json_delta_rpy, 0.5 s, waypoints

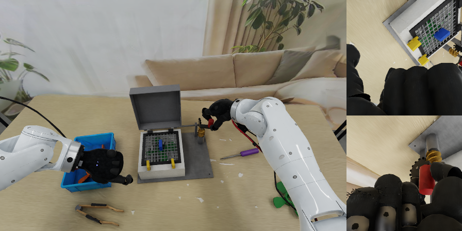R 572 -136 143, -7 43 -90, -98 -18 -1, 18, tips -11 -117 221, -9 -153 192, -1 -115 125, 6 -114 112, 16 -123 109. L 352 190 159, 0 0 -100, 13 -99 0, 54, tips -23 112 210, -6 176 200, 0 121 121, 2 119 99, 18 123 95. Camera 87 -23 721, 68 5 -74, 1 -100 -5

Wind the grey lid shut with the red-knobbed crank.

{"right": {"position": {"x": 38.2, "y": 21.8, "z": -1.0}, "rotation": {"roll": -0.6, "pitch": 0.2, "yaw": -0.5}, "grip": 0.00, "ring": {"ring_x": -0.1, "ring_y": 0.0, "ring_z": -0.1}}, "left": {"position": {"x": 0.6, "y": 0.7, "z": 0.1}, "rotation": {"roll": 0.3, "pitch": -0.1, "yaw": -0.1}, "grip": 0.57, "thumb": {"thumb_x": 0.4, "thumb_y": 0.3, "thumb_z": 0.0}, "index": {"index_x": 0.2, "index_y": -0.4, "index_z": -0.1}, "middle": {"middle_x": 0.1, "middle_y": 0.0, "middle_z": 0.1}}}
